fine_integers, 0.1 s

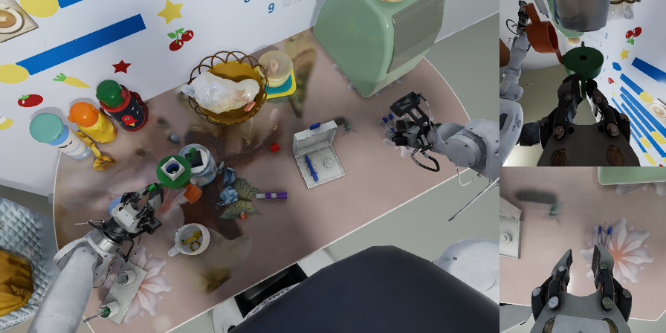R 260 -564 65, 55 2 -83, -1 -100 -3, 37. L 451 100 186, 24 -97 7, 97 24 0, 8. Camera 213 -20 914, 22 -14 -97, -54 -84 0
26008,-56381,6463,-29845,270,-8955,3746,45143,9952,18604,9880,12589,-10525,849

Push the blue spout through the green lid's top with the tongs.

25891,-58241,6022,-30178,595,-8591,3832,45231,9867,18619,9868,12555,-10519,0
